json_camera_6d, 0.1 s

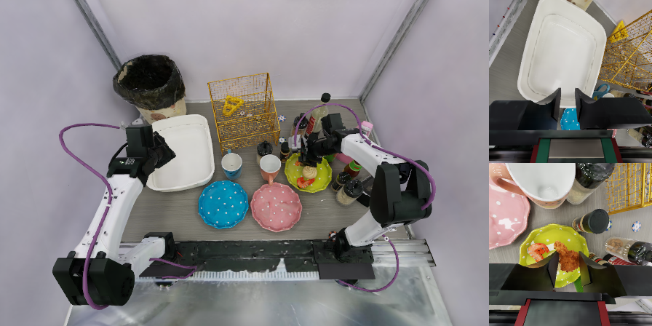R 230 -18 887, -58 21 79, 5 -96 28, 39. L -274 -31 782, -12 -30 95, 84 -55 -7, 30. Camera 849, -3 -51 -86
{"right": {"position": [0.230, -0.018, 0.887], "rotation": [-0.813, -0.202, -0.546, 0.047, -0.958, 0.284], "gripper": 0.039}, "left": {"position": [-0.274, -0.031, 0.782], "rotation": [-0.537, -0.784, -0.311, 0.835, -0.546, -0.066], "gripper": 0.030}}

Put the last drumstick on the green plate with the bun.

{"right": {"position": [0.227, -0.006, 0.924], "rotation": [-0.790, -0.169, -0.590, 0.021, -0.968, 0.250], "gripper": 0.000}, "left": {"position": [-0.255, 0.013, 0.782], "rotation": [-0.591, -0.778, -0.213, 0.805, -0.587, -0.089], "gripper": 0.029}}
